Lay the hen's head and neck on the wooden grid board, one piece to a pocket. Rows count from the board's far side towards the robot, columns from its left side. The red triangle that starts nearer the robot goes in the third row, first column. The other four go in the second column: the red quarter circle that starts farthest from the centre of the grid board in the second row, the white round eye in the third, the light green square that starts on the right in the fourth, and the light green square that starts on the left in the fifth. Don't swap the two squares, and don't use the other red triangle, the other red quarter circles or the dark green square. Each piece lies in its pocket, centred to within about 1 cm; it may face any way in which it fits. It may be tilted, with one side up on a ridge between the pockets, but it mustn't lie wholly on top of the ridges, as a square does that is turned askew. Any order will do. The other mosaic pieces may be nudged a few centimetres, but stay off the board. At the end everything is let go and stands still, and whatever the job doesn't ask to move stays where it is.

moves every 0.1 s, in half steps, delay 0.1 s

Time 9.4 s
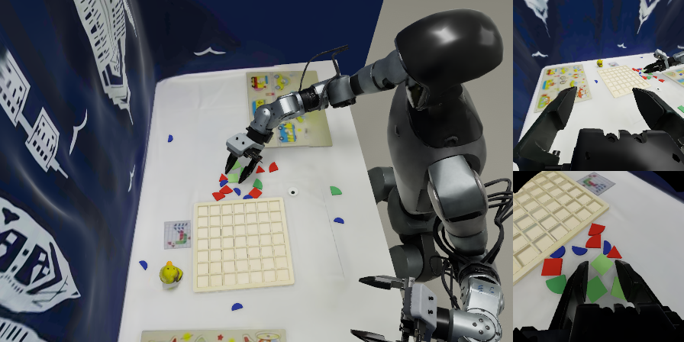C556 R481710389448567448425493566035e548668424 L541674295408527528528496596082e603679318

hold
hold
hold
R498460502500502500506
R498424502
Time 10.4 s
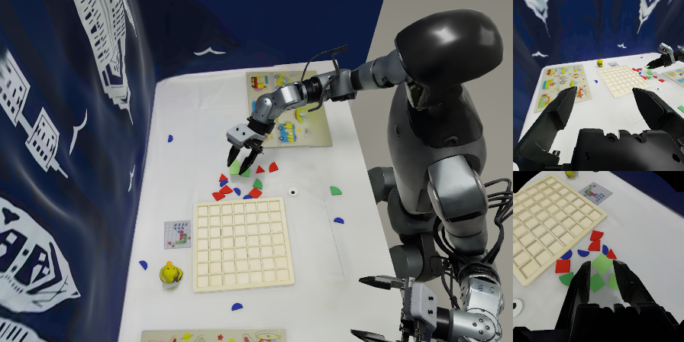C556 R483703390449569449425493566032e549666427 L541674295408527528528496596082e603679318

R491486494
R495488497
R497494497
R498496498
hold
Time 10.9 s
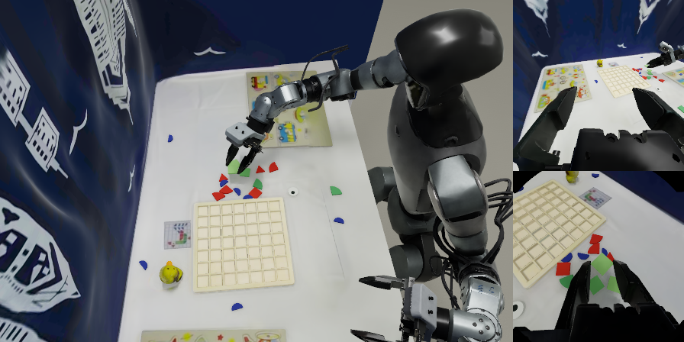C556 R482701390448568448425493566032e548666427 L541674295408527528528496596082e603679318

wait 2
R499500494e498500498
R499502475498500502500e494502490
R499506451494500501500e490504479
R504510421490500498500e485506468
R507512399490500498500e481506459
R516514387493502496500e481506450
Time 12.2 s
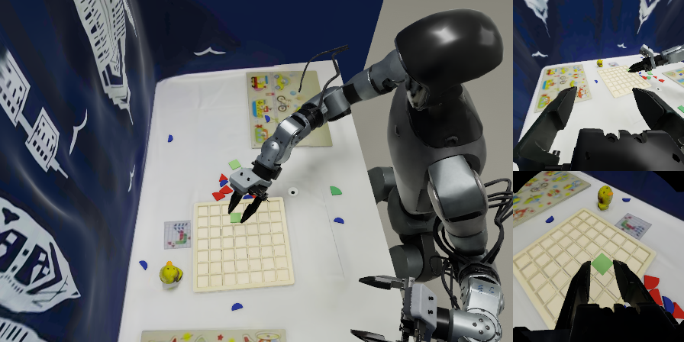C556 R486702353446562443426498567032e542667411 L541674295408527528528496596082e603679318

R559514411511498496500e493494443
R558516427513498497500e495492450
R552516444515498499500e498492456
R544514459513498499500e499494467
R530510476508498500500e501498478
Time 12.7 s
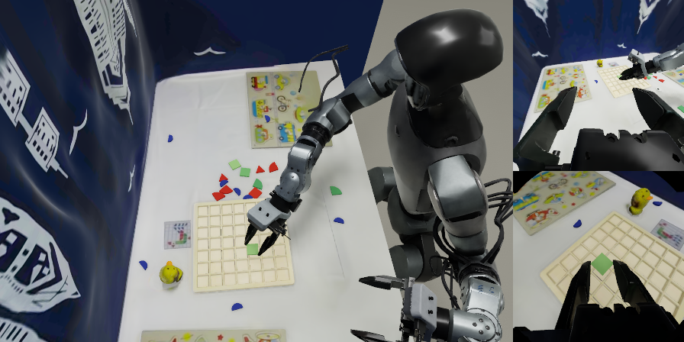C556 R496703336447566447426494567032e540665400 L541674295408527528528496596082e603679318

R519508490506498499500e501500488
R509506496
R510504494
R508504494
R508504494
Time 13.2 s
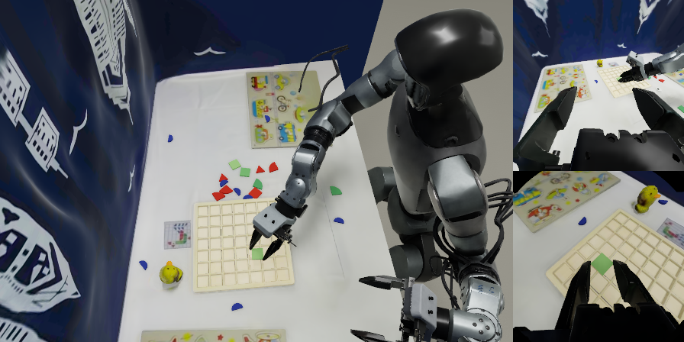C556 R498703334447567449426492567032e540665398 L541674295408527528528496596082e603679318

R505504497
hold
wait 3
R497506493
R494512488500498500500
R492514488500496500500
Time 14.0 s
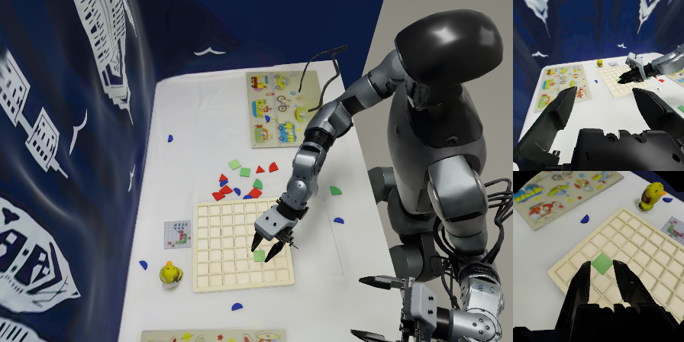C556 R499705333448568448425493565032e541665397 L541674295408527528528496596082e603679318

R489512493
R489512493
R492512492500498502500
R493508494
R494508499
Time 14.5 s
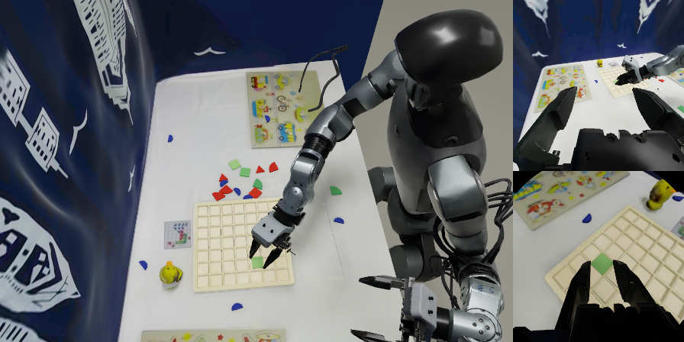C556 R498707331449568447424493564032e541664394 L541674295408527528528496596082e603679318

R496506499
R498504500
hold
hold
hold
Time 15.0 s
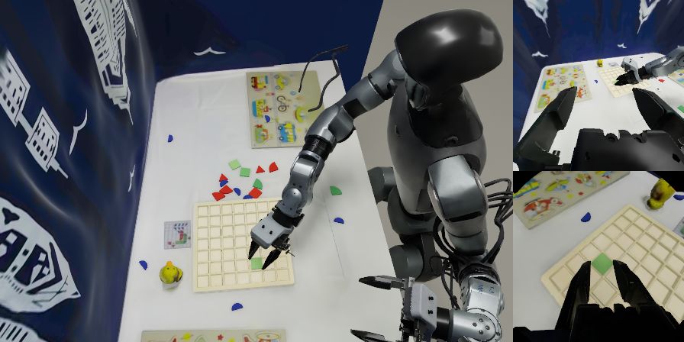C556 R497708331449568447424492564032e541664393 L541674295408527528528496596082e603679318

R498500502
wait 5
R498502502
R498502502
R497502503
hold
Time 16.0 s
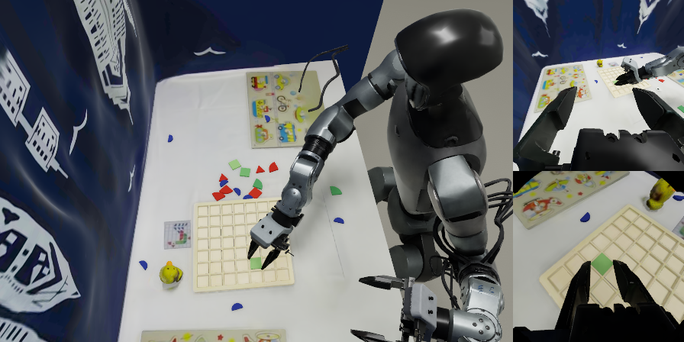C556 R497708331449568447424492564032e541664393 L541674295408527528528496596082e603679318

hold
hold
R500500500500500500514
R500500498500500500514
R500500500500500500510
hold
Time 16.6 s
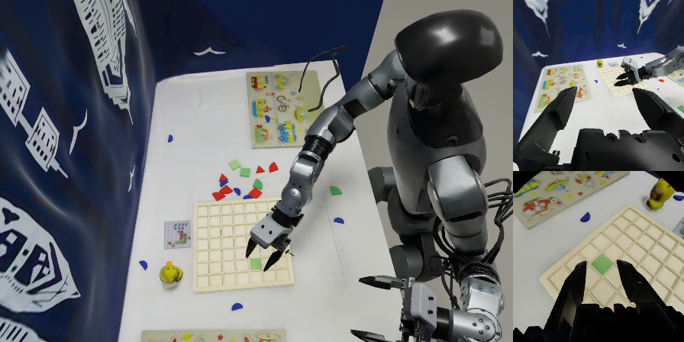C556 R497708331449568447424492564044e541664394 L541674295408527528528496596082e603679318

hold
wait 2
R500462500
R500424500
R503432497
R507464495
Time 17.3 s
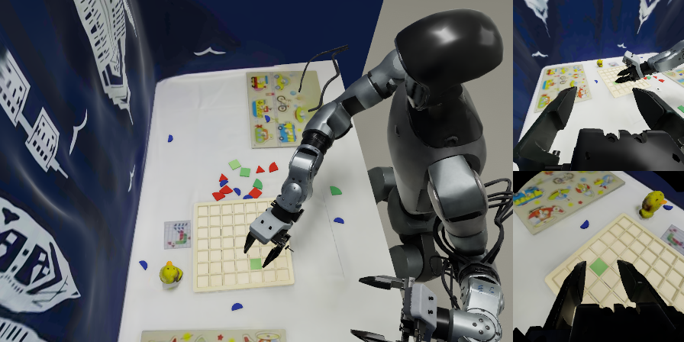C556 R496702331448567448423490564045e539663395 L541674295408527528528496596082e603679318

R504490499
R503492497
R500496498
R500496498
R500496498
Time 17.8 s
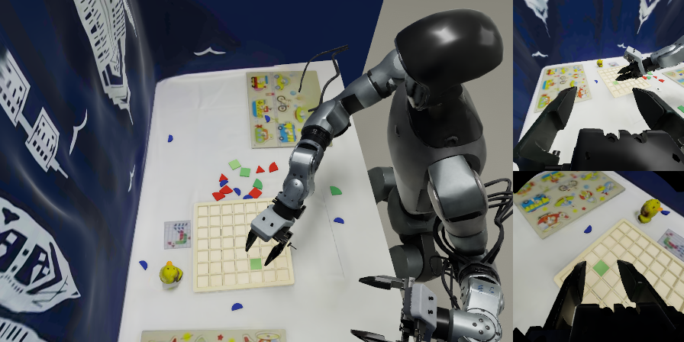C556 R497699331449568447423491563045e538662395 L541674295408527528528496596082e603679318

hold
hold
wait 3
R494500507498506500500e503504505
R476502532492522500500e508518518
R453504571486548499500e520536539
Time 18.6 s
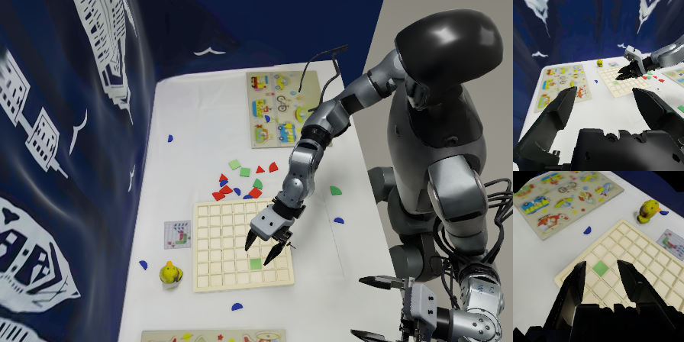C556 R497699331448567448425492565045e539663397 L541674295408527528528496596082e603679318

R428510625482574500500e534550557
R421512677485594503500e548556568
R428516724492606506500e561556573
R451512751502608509500e568546571
R480508752510602509500e570536563
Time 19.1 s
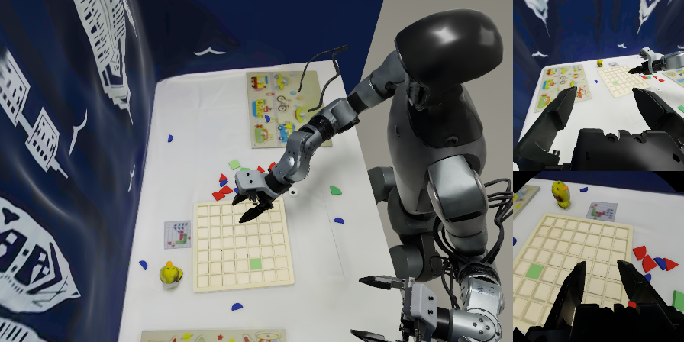C556 R485705373425566489485499599045e549673409 L541674295408527528528496596082e603679318

R504500718513584507500e558524550
R511494648511556507500e541514534
R507492576507528506500e521506517
R502496525505510503500
R502502509
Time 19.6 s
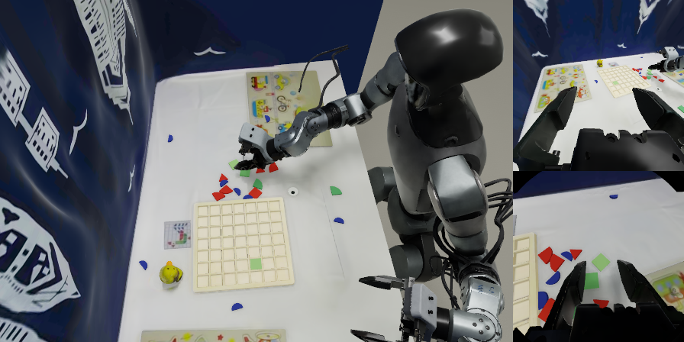C556 R486705401426563522524494597045e558677417 L541674295408527528528496596082e603679318

R505504505
R503506503
R503504503
R503504503
R504506501
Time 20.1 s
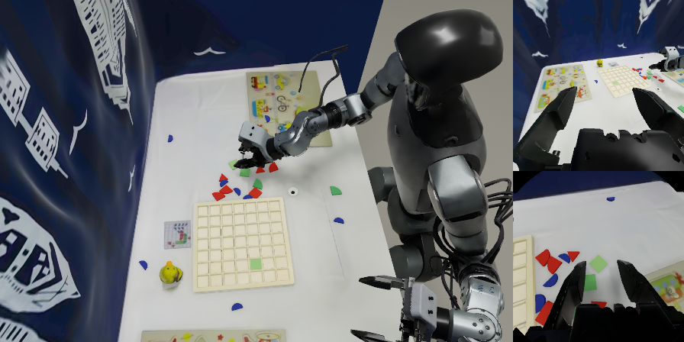C556 R486705402425562524525493597045e558677417 L541674295408527528528496596082e603679318

R502504500
hold
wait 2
R496510499
R490516498
R489518495
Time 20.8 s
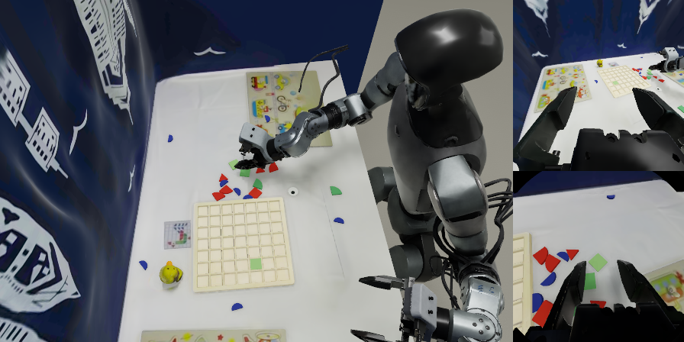C556 R486706402426562525525491596045e558677417 L541674295408527528528496596082e603679318

R487512493
R487510493498502502500
R489506493
R494508492
R497508495
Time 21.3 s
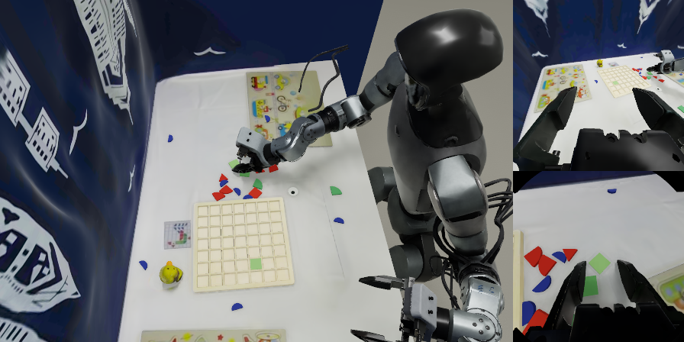C556 R485710402426563526526492596045e557677415 L541674295408527528528496596082e603679318

R497508493
R497504495
R499502496
R499502496
R499502496
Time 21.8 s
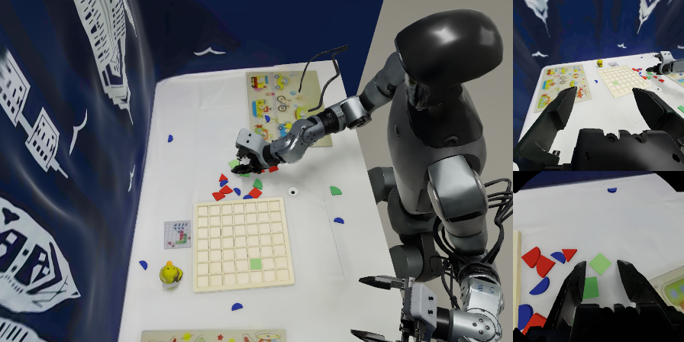C556 R484710402426562525527492596045e557677415 L541674295408527528528496596082e603679318

R501502496
R501502496
R501502494
R501502494
hold
hold
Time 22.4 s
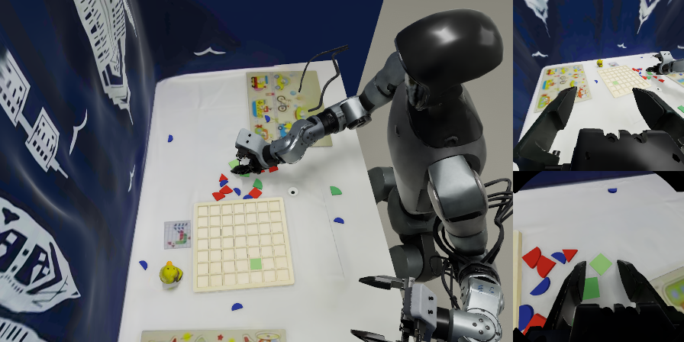C556 R484710402426562525526492596045e557677415 L541674295408527528528496596082e603679318

hold
R500500498
R500498498
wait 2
R500498498500500500482
R500498498500500500482
R500498502500500500489
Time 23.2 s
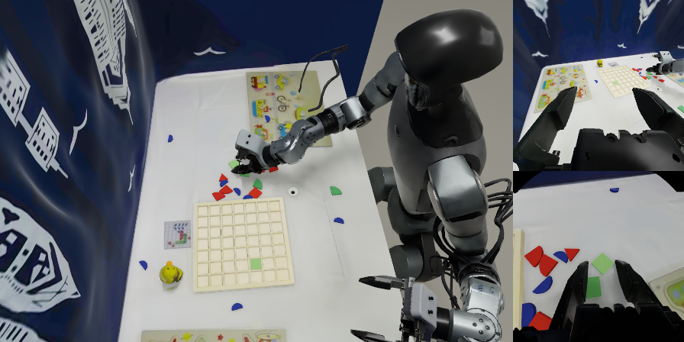C556 R484710401426562525525492596035e557677415 L541674295408527528528496596082e603679318

R499498504
R499498504
R499498504
R499450504500500502506
R500400502
R498412500
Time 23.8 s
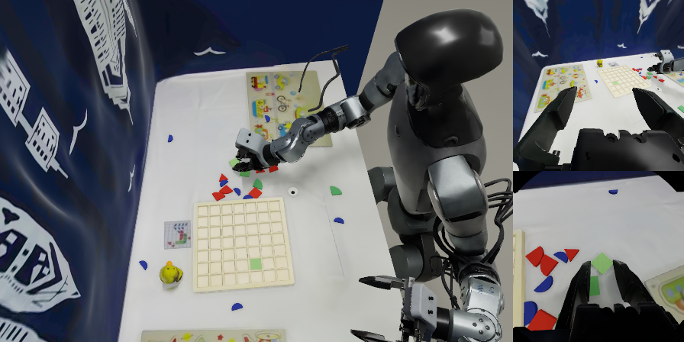C556 R484707402426562526526491596032e556677415 L541674295408527528528496596082e603679318

R497452493
R498488500
R496492501
R496492499
R496492499
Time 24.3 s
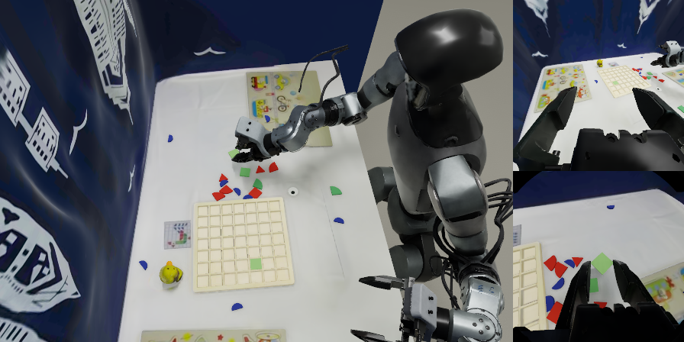C556 R485699401426563525525491596032e555676416 L541674295408527528528496596082e603679318

R496494499
R498496500
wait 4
R498502489500498500500e497498497
R493508459496486499500e490496490
R489516415490472498500e480492479
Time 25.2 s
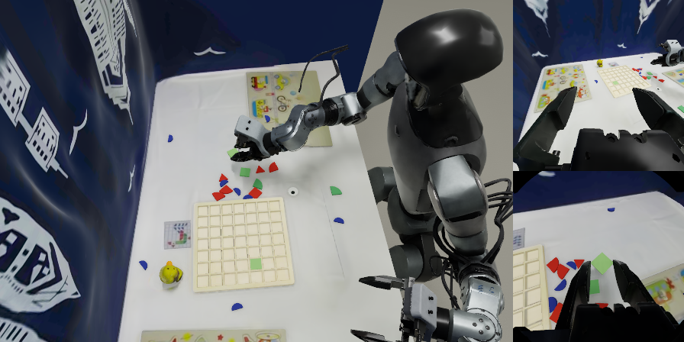C556 R484698400425562524524493597032e554675416 L541674295408527528528496596082e603679318

R489526370487456495500e470488469
R496530337487442495500e464484459
R508532319489434495500e462480452
R521532316493428496500e463474448
R532530325496426499500e463470444
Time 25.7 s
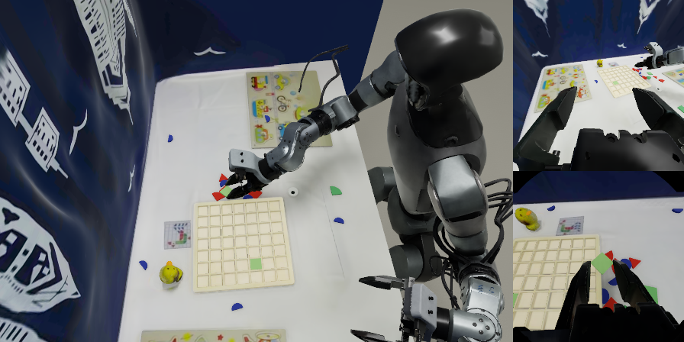C556 R481701370423563488487502599032e547672409 L541674295408527528528496596082e603679318

R542530341502424502500e468466443
R545528367507428506500e473466447
R541524392511434507500e477464448
R535520418515442507500e484466453
R525516442514452509500e489472460
